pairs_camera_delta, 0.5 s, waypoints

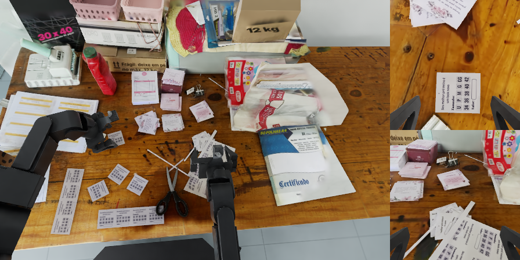R 52 66 804, -11 -66 74, 99 -5 11, 99. L -294 21 848, 38 23 89, 39 84 -38, 77. Camera 821, 8 -44 -89

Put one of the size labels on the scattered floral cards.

R: position x=-1 y=-2 z=-1 | L: position x=+8 y=+4 z=+7 rotation rx=+0.0 ry=+0.3 rz=+0.6 grip=-1
